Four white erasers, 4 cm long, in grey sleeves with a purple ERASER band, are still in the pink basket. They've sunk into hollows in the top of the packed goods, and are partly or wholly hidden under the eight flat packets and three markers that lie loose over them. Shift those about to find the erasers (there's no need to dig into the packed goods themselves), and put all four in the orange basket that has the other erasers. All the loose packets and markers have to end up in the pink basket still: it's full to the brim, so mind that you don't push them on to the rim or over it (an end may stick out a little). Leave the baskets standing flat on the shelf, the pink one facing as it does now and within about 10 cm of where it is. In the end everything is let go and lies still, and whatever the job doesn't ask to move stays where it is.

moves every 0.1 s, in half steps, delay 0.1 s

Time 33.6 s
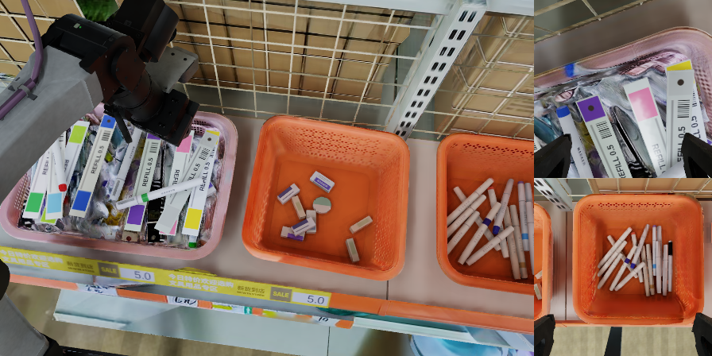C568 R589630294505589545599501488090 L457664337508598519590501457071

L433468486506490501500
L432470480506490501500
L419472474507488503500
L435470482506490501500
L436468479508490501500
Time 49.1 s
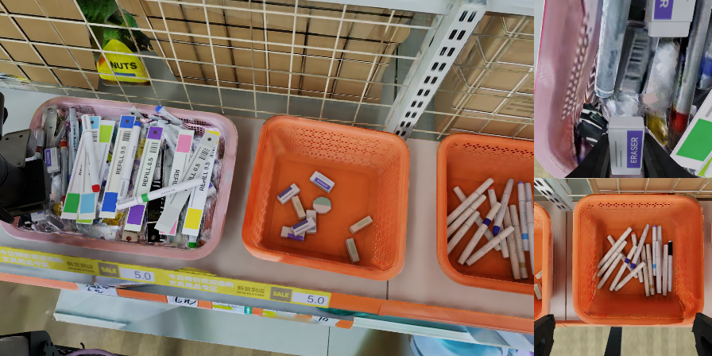C568 R589630294505589545599501488090 L408676308499600506597500523019

L538420535535514503500
L554448552518520501500
L566468565508524501500
L548484549504516499500
L551488545504514499500
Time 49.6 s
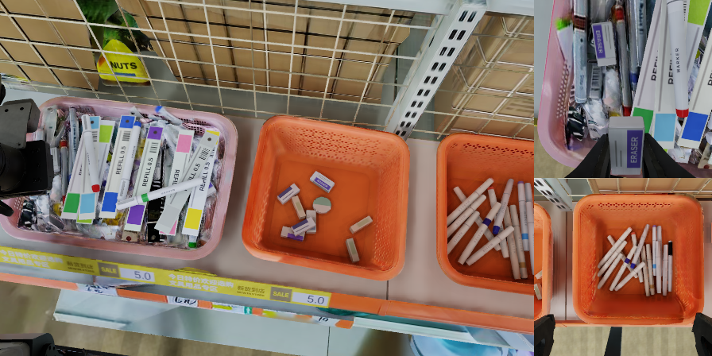C568 R589630294505589545599501488090 L416663314499597524599498510019

L560492548502516500500
L573492558500518500500
L560494550502514500500
L559496544502512500500
L565494541504514499500
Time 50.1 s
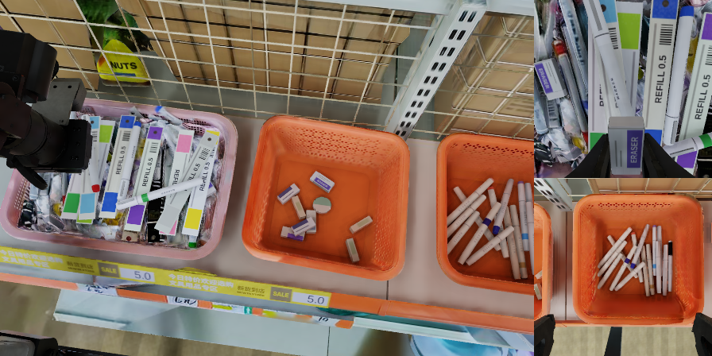C568 R589630294505589545599501488090 L428662322503598522600498497019

L580494547504516499500
L566496539504514499500
L566496535504512499500
L572494534504512499500
L585494540506514499500
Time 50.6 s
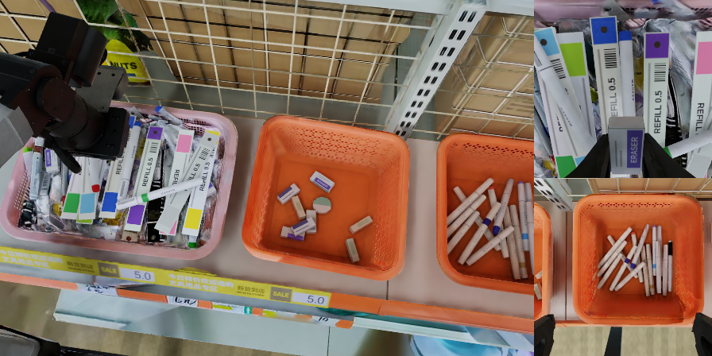C568 R589630294505589545599501488090 L441662328505598521599498485019

L572498532504512499500
L571500526504510499500
L574498523506510497500
L587496527506512497500
L574498521506510497500
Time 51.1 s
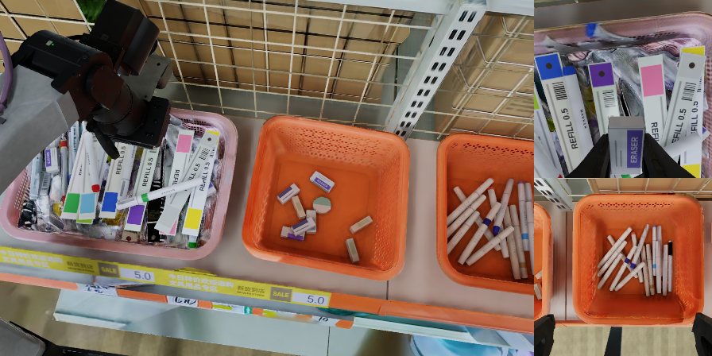C568 R589630294505589545599501488090 L455662332509597521597497474019

L576500519506510497500
L579500514506510497500
L594498518506512497500
L577500515506510497500
L576502511506510497500
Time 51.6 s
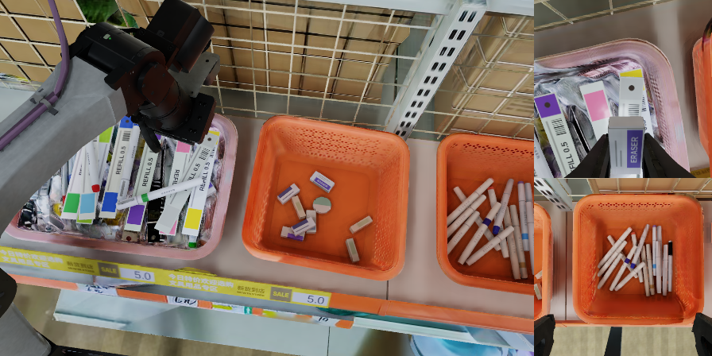C568 R589630294505589545599501488090 L471661334512597521593496464019

L578502506506508497500
L593500510507510495500
L578502506506508497500
L577504501506508497500
L581502500505508495500
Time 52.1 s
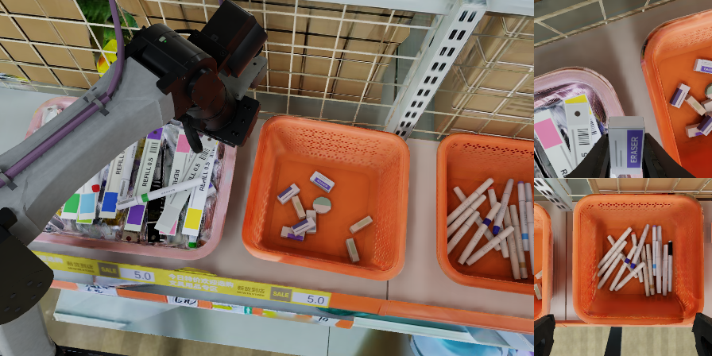C568 R589630294505589545599501488090 L486661333516596522589495456019

L593502500507508495500
L577502501507506495500
L578506494505506495500
L578504494505506495500
L594502496509508493500
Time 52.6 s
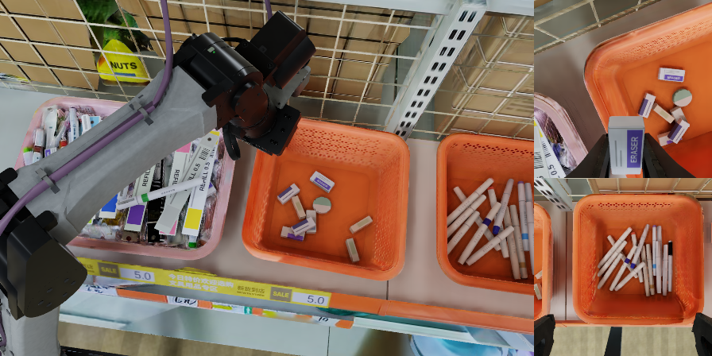C568 R589630294505589545599501488090 L501661331521595523586494449019

L576504497507506493500
L579508488505506493500
L583506489507504491500
L595504488509506491500
L577506488507504493500
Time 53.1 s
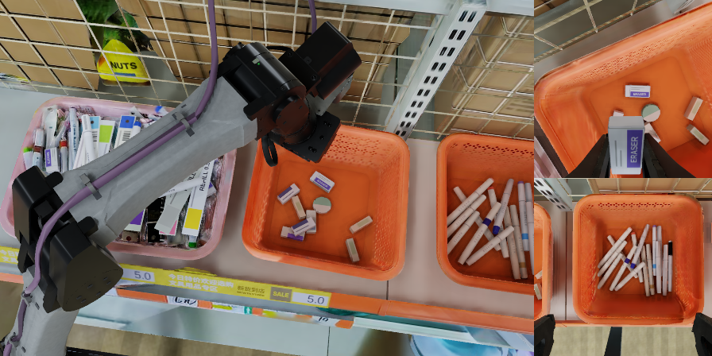C568 R589630294505589545599501488090 L515661329526594524582492443019

L577520486505504493500
L575536489501502496500
L583548489502502498500
L566542494
L545560489499500504500
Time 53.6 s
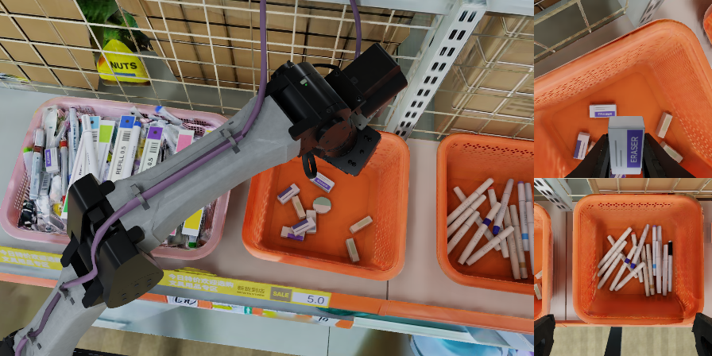C568 R589630294505589545599501488090 L530665326530592524579490439019

L529570492497500507500
L528584498495498509500
L527576502497498507500
L521580503497498509500
L512572500497498509500
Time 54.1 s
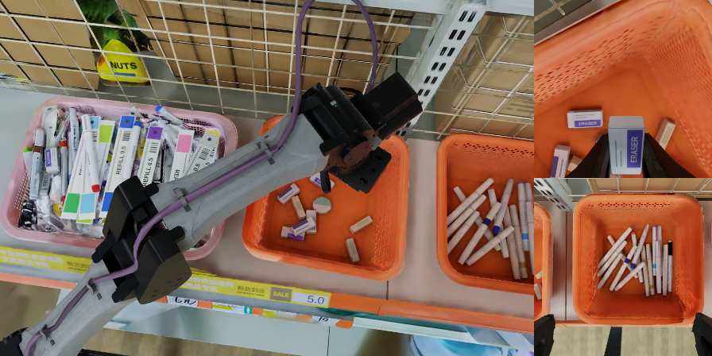C568 R589630294505589545599501488090 L533678324524595519579492439019

L512566500497498507500
L512564498499498506500
L512558500499498506500
L514544500
L514542502500500502500
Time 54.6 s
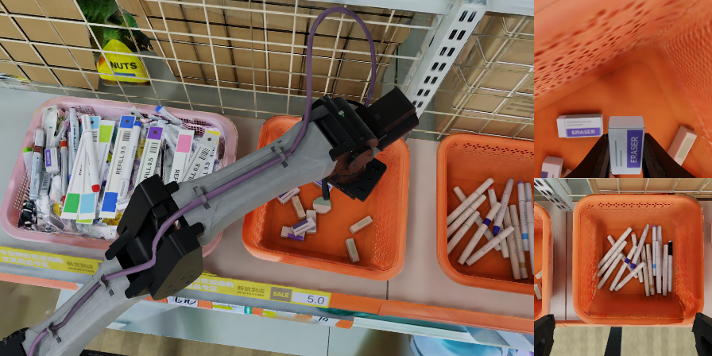C568 R589630294505589545599501488090 L533688323519597515579495439019

L512536502
L514532502500500498500
L513534504499502496500
L512540502
L512544498498504498500
